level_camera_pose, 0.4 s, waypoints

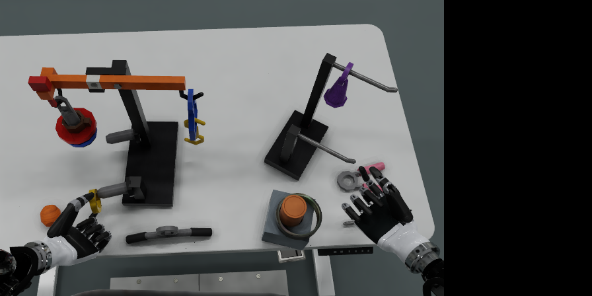R 257 683 288, -12 -41 90, -6 91 41, 35, tips -68 111 187, -75 170 204, -73 119 151, -92 124 140, -112 128 130. L -260 817 273, 20 7 98, 2 100 -7, 48, tips 48 105 185, 51 188 195, 53 127 144, 74 131 135, 95 135 126. Camera 894, 0 90 44, 100 0 0
R564671322488459590494591541035t500500500i500500500m500500500r500500500l500500500 L435704318520507598502600493048t500500500i500500500m500500500r500500500l500500500

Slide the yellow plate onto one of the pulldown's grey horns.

R570670335460441570536560571044t500499500 L431705322515516598505598483000
